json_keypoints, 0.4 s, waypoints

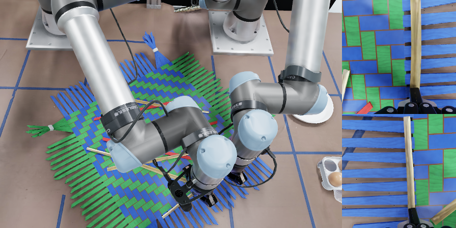R 683 136 20, -1 0 -100, -83 -55 0, 0. L 625 226 20, -1 0 -100, 83 55 0, 1. Camera 870 14 802, -50 6 -87, 1 100 6
{"right": {"points": [684.2, 136.1, 139.9, 691.8, 141.7, 19.9, 675.1, 130.6, 20.0]}, "left": {"points": [625.3, 226.3, 140.3, 633.3, 231.9, 20.3, 616.1, 220.6, 20.4]}}

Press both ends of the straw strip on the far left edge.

{"right": {"points": [696.5, 120.9, 156.9, 706.0, 127.2, 37.0, 688.9, 116.0, 36.8]}, "left": {"points": [614.8, 242.3, 157.5, 625.6, 247.5, 37.7, 608.9, 236.5, 37.4]}}
